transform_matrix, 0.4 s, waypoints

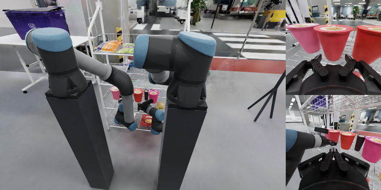R 469 21 -433, 69 67 -26, 69 -72 0, 1. L 617 183 -504, 90 16 -41, 17 -99 0, 85. Camera -466 -144 323, 82 12 -57, 14 -99 0
right matrix: 0.187 0.694 0.695 0.469 0.182 -0.720 0.670 0.021 0.965 0.001 -0.261 -0.433; gripper: 0.001
left matrix: 0.400 0.169 0.901 0.617 0.067 -0.986 0.155 0.183 0.914 -0.002 -0.405 -0.504; gripper: 0.085

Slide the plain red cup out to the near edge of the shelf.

right matrix: 0.185 0.695 0.694 0.469 0.183 -0.719 0.671 0.021 0.966 0.002 -0.260 -0.433; gripper: 0.000
left matrix: 0.398 0.172 0.901 0.653 0.069 -0.985 0.157 0.190 0.915 0.000 -0.404 -0.512
